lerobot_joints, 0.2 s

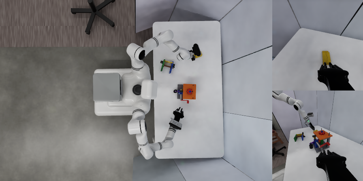R joints 9 90 -121 -61 -43 -49 66, 345 -151 101, 42 77 -47, 88 -48 0, 12. L joints -45 -88 145 64 -36 -49 -76, 479 299 41, 47 16 -87, 32 -95 0, 12. Camera -17 -50 2007, 0 3 -100, 100 -2 0
{"right_j1.pos": 9.0, "right_j2.pos": 89.6, "right_j3.pos": -120.9, "right_j4.pos": -60.7, "right_j5.pos": -43.3, "right_j6.pos": -48.9, "right_j7.pos": 66.3, "right_grip.pos": 20, "left_j1.pos": -45.3, "left_j2.pos": -88.4, "left_j3.pos": 145.0, "left_j4.pos": 64.2, "left_j5.pos": -36.1, "left_j6.pos": -49.4, "left_j7.pos": -76.3, "left_grip.pos": 20}

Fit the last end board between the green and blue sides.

{"right_j1.pos": 9.0, "right_j2.pos": 89.6, "right_j3.pos": -120.9, "right_j4.pos": -60.7, "right_j5.pos": -43.3, "right_j6.pos": -48.9, "right_j7.pos": 66.3, "right_grip.pos": 20, "left_j1.pos": -45.9, "left_j2.pos": -89.3, "left_j3.pos": 145.0, "left_j4.pos": 62.5, "left_j5.pos": -36.6, "left_j6.pos": -49.0, "left_j7.pos": -75.8, "left_grip.pos": 19}
